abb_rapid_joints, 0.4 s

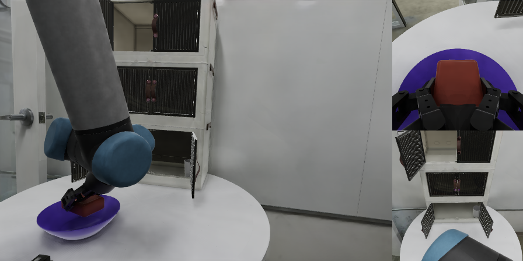R joints -214 -51 124 -147 -45 -112, 528 15 79, 23 69 -68, 95 -31 1, 62. Camera 45 -376 351, 98 16 -11, 17 -98 5
MoveAbsJ [-214.0,-51.4,124.3,-147.0,-45.3,-112.4], vmax, fine, tool0;
g_MoveTo 61.9;

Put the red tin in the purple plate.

MoveAbsJ [-213.4,-44.7,123.1,-152.9,-45.1,-111.7], vmax, fine, tool0;
g_MoveTo 21.8;
